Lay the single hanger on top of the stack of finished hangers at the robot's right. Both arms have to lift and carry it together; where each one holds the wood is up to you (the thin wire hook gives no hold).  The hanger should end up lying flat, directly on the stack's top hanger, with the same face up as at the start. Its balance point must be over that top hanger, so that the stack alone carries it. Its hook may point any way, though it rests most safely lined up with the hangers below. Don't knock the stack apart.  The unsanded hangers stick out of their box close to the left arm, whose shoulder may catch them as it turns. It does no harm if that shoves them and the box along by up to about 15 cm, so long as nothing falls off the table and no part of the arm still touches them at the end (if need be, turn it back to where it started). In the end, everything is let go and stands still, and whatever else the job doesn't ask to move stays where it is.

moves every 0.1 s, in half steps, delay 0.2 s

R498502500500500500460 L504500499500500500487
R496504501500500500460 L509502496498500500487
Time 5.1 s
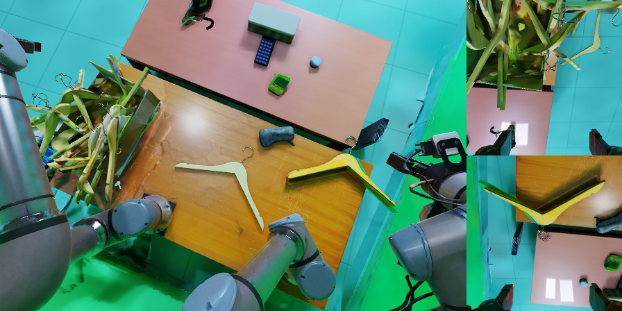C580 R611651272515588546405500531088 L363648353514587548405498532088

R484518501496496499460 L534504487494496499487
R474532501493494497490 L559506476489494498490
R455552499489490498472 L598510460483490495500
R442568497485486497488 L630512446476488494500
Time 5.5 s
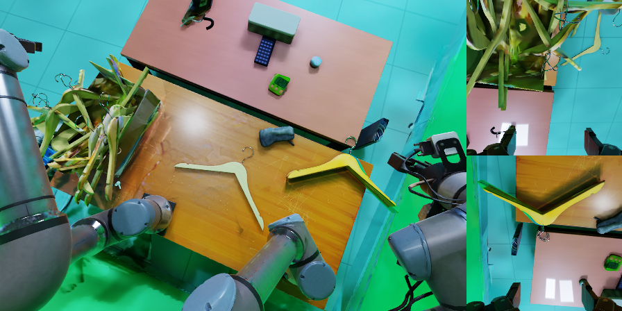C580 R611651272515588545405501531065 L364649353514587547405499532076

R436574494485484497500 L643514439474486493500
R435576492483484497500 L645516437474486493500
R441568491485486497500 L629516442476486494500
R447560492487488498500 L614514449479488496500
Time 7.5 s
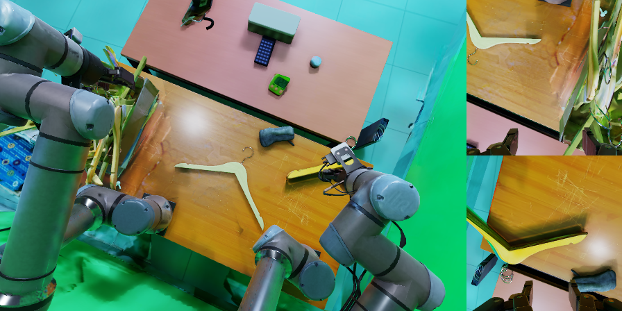C580 R581686268510596526401509505045 L425662325516598513401516506075

R435574488487486498500 L592566439481486498500
R432576487487486498500 L594570439481486498500
R426582484485484499500 L601582433479484498500
R419588481485484499500 L606592428479484498500
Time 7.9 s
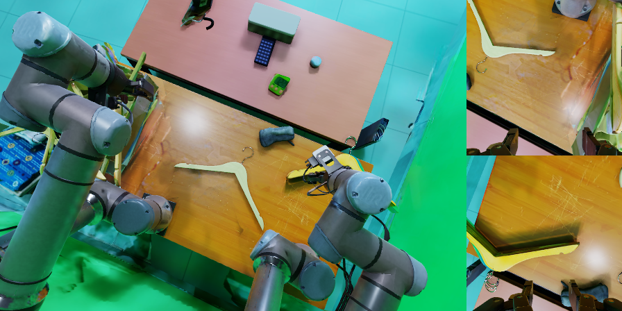C580 R573695267509597522401510498045 L436669319517598506401517499075

R409594475484482499500 L619608420475482499500
R402600470484480499500 L627620412473480499500
R397602463484478499500 L634630406471480500500
R396602457484478501500 L638638404471480500500
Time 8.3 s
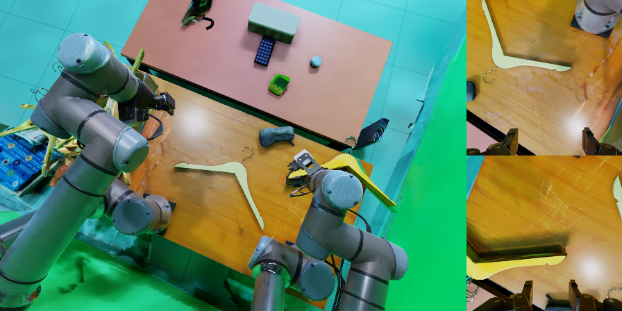C580 R563705265508598516401510491045 L448680310517598498402517491075

R397600451484476501500 L640642403471478500500
R397598445484476501500 L642646403470478502500
R401594440486476503500 L644646402470478502500
R404590435486476503500 L644648404470478504500
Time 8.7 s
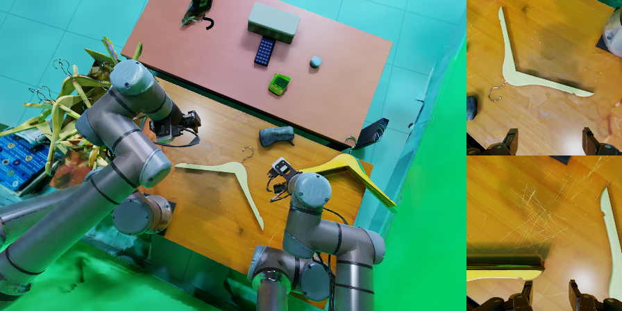C580 R551717260507599510402509481045 L465696299518598488403516481075

R408586428489478504500 L644648404468480504500
R412584424489478504500 L645648406469480506500
R415582419489478506500 L643650409469480506500
R418582416491478506500 L643652411469480506500
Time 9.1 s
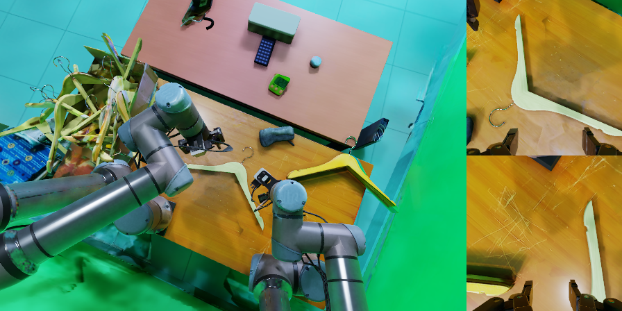C580 R539728253505600505404506471045 L483714288519596477405512470075

R427586419491478506500 L635652419471482506500
R434588421493480507500 L626650424473484507500
R451580438495484505500 L597630442481488506500
R466572454497488505500 L569608458485490505500
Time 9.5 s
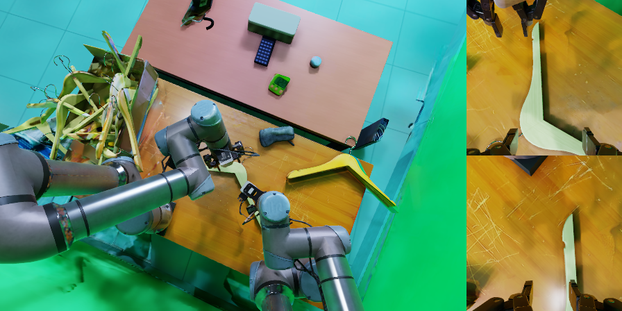C580 R529738243502600502407503462045 L500732278519592467408505461075

R480554469498494502500 L542576473490494502500
R488538482 L523550483494496501500
R494522489 L513528491
R497512494 L507516495
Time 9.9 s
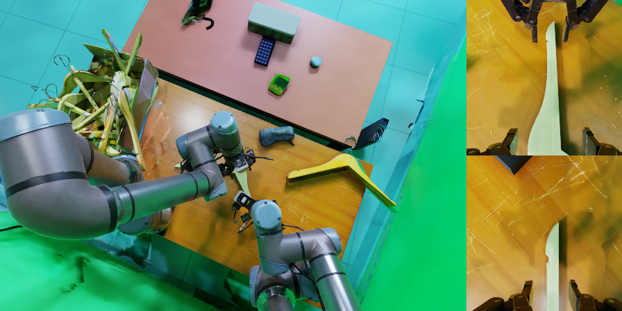C580 R525746237500600500410500457045 L510746273518590461410500457075

R497506496 L504508497
R500504498 L502504498
hold
hold
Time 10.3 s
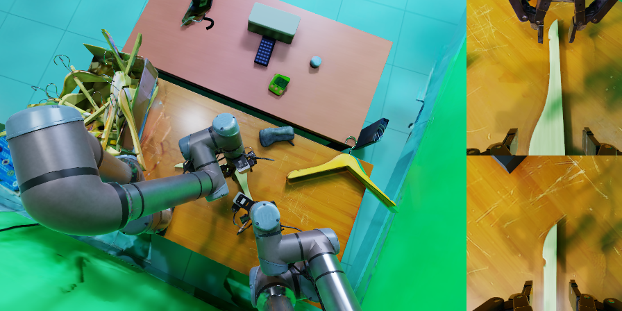C580 R524748236500600500410500457045 L511748272519590460410500457075

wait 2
R500504500 L500502502
R500510500 L502510502
R500518502 L503516504
R500528502 L503526504
R500536502 L501534504500502500500
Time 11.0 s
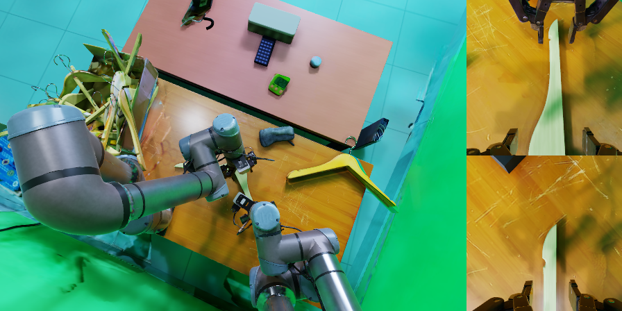C580 R524749236500600500410500457045 L511749272519590460410500457075

R500540502 L501538504
R500540500 L501540504
R500532500 L500532502
R500524500 L500524502
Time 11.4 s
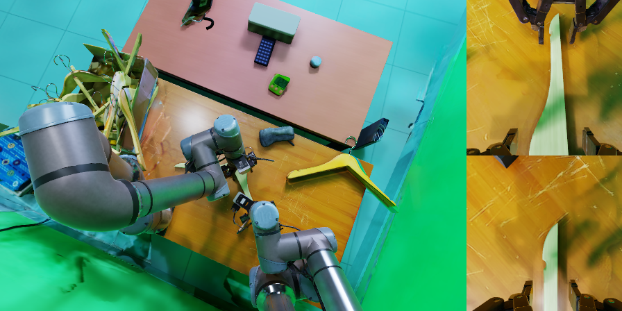C580 R524753236500600500410500457045 L511752272518590460410499457075

R500516500 L500516502
R498508500 L500508502
R498504500 L498504502
hold
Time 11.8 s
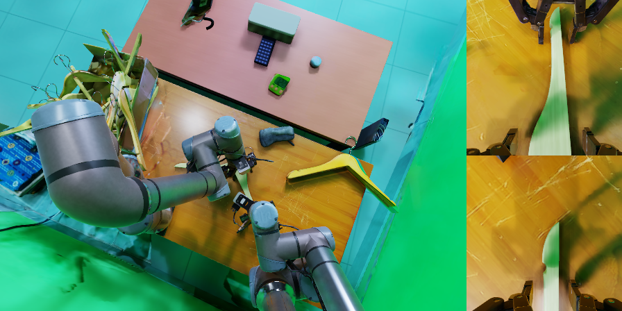C580 R524756236500600500410500457045 L511756272518590460410499457075

hold
hold
hold
R500500500500500500460 L500500502502500500460
R500498500500500500460 L500500500500500500460
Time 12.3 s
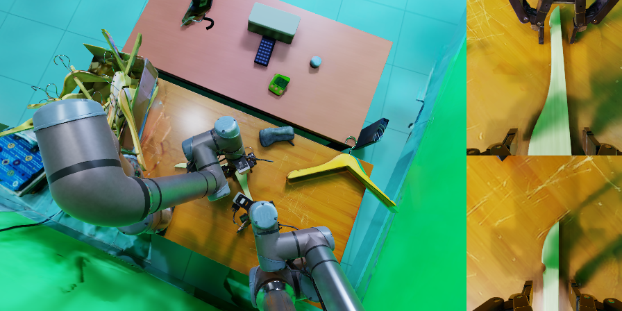C580 R524757236500600500410500457045 L511756272518590460410499457075

R500498502500500500460 L500500500500500500460
R500498502
R500500502500500500470 L500500500500500500460
R500498502500500500479 L500500500500500500460
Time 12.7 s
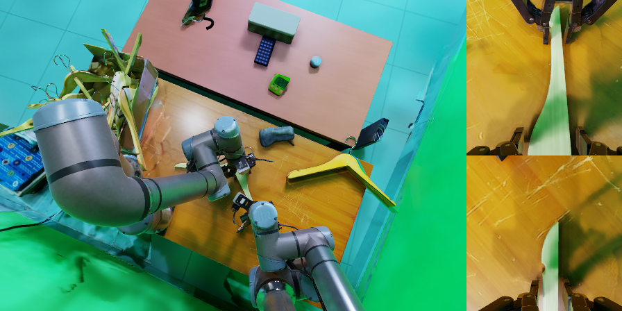C580 R524757236500600500410500457026 L511756272518590460410500457055

R500498502500500500479 L500498500500500500460
R500496502500500500479 L500494500500500500460
R500494502 L500492500
R505478503 L505478503
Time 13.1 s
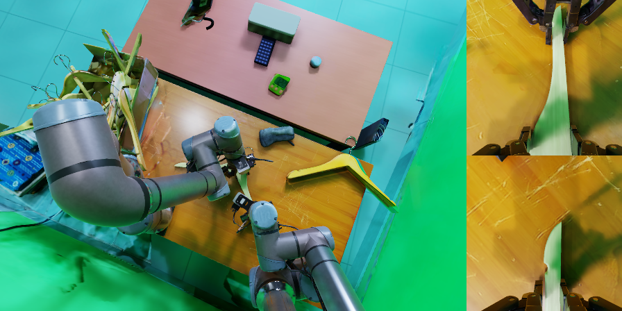C580 R524757236500600500410500457022 L511756272518590460410499457047

R509464506 L509464506
R534440520500498500490 L532440518502498500490
R560422533500494500490 L553420530502494500490
R601412545500492500490 L589412540502492500490
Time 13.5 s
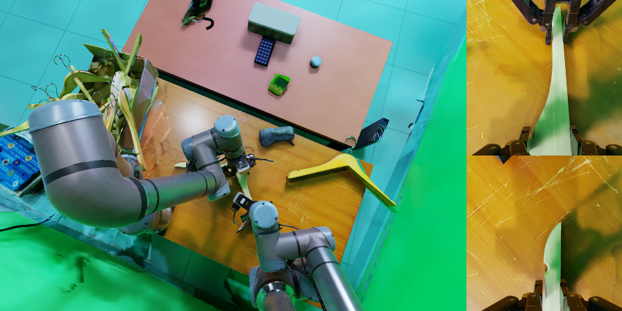C580 R524755236500600500410500457022 L511754272518590460410499457047

R635410553500488500490 L621408548500488500490
R665418549502486500490 L649416542500486500490
R686426543502486500490 L668424536500486500490
R700438532502484500490 L682438523500484500490
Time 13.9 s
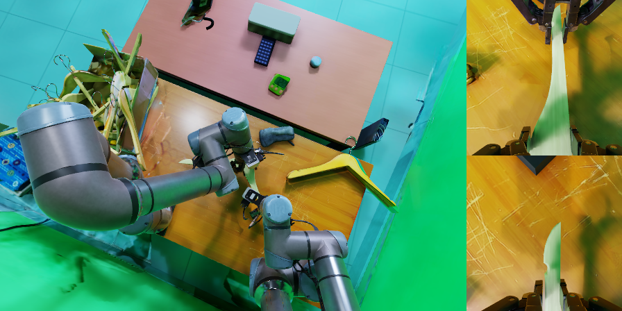C580 R535745241500600499411500454022 L520745277519590461411500455047

R706448523500484500490 L691448516500484500490
R711460516500484500490 L693460507500484500490
R715468513500484500490 L696468502500484500490
R715476513500484500490 L698476504500484500490
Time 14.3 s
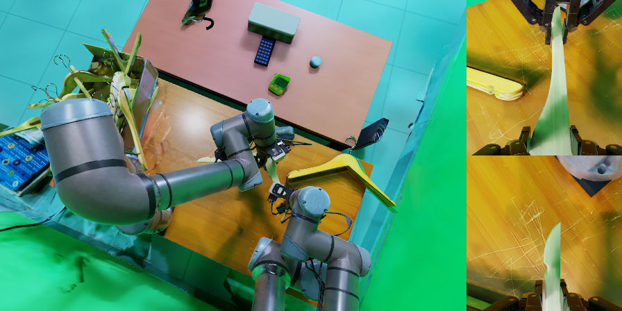C580 R558738246500600500414500449022 L541737281522590462414499449047

R717482516500482500490 L699482506500484500490
R718488520500482500490 L700490510500482500490
R717494525500482500490 L698494512500482498490
R717500527502482500490 L698502514500482498490
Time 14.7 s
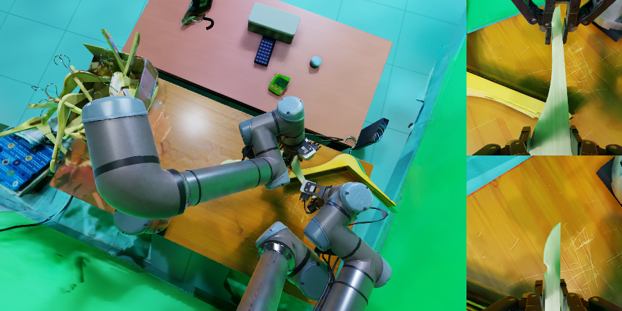C580 R583735248500600499418500443022 L564734282524590464418499443047

R718506529502482500490 L699506516500482500490
R713512525500482502490 L694512513500482500490
R708518522500482502490 L691516509500484500490
R679520518500486502490 L664518506500486500490
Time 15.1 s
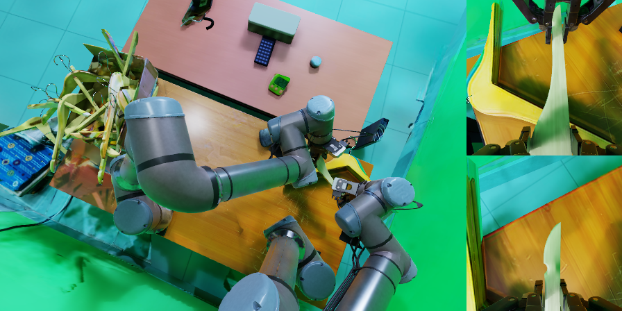C580 R609734251500600500422500437022 L588734284527590466422499437047

R653522513500488500490 L641520503500488500490
R607520507500492500490 L600516501500492500490
R572514504 L567512499500494500490
R541510502 L538508499
